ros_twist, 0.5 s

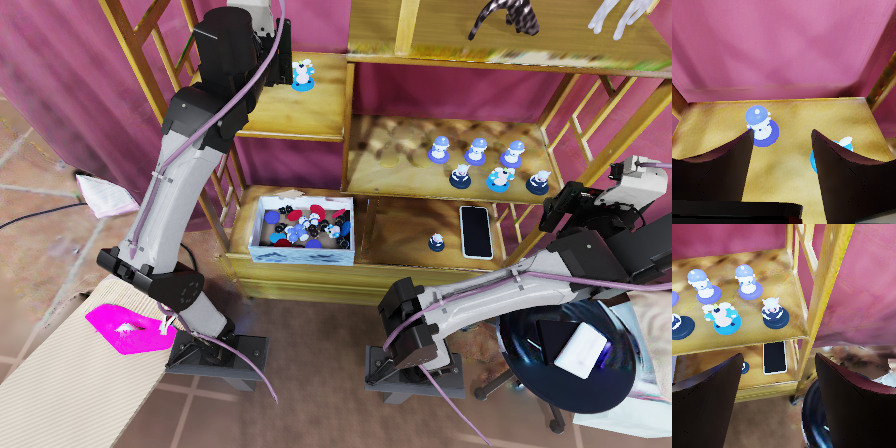R 212 -433 385, 97 -12 -21, -13 -99 -1, 71. L 406 115 517, 100 -3 -7, -3 -100 -1, 59. Camera -196 -47 900, 54 3 -84, 8 -100 1

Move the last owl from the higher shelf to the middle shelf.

right_twist: {linear: {x: 0.000, y: 0.000, z: 0.000}, angular: {x: 0.00, y: 0.00, z: 0.00}}
right_gripper: {position: 0.072}
left_twist: {linear: {x: 0.025, y: 0.015, z: -0.006}, angular: {x: 0.00, y: 0.00, z: 0.09}}
left_gripper: {position: 0.059}
